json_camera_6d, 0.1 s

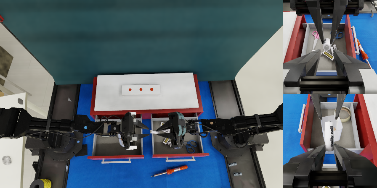R 79 175 772, -87 21 44, -2 -91 41, 13. L 25 166 745, 91 15 40, 3 92 -40, 21. Camera 1012, 0 -41 -91
{"right": {"position": [0.079, 0.175, 0.772], "rotation": [-0.494, -0.344, -0.799, -0.018, -0.914, 0.405], "gripper": 0.013}, "left": {"position": [0.025, 0.166, 0.745], "rotation": [0.424, -0.372, -0.826, 0.028, 0.917, -0.399], "gripper": 0.021}}

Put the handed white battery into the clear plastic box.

{"right": {"position": [0.079, 0.175, 0.772], "rotation": [-0.494, -0.344, -0.798, -0.018, -0.914, 0.405], "gripper": 0.006}, "left": {"position": [0.032, 0.167, 0.748], "rotation": [0.424, -0.377, -0.823, 0.026, 0.914, -0.405], "gripper": 0.025}}
